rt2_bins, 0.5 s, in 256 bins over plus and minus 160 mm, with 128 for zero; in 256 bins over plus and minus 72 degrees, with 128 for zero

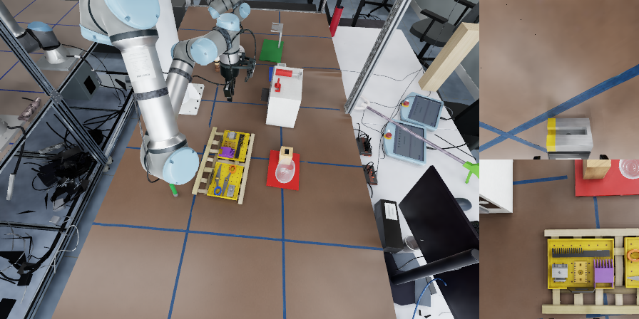R 331 -300 302, 1 0 -100, -11 -99 0, 39. L 177 725 45, -52 47 -71, -67 -74 0, 58. Camera 422 -1125 1014, -3 57 -82, 100 8 1

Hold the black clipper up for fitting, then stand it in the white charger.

0 128 128 128 128 128 128 141 123 132 121 128 128 128 85
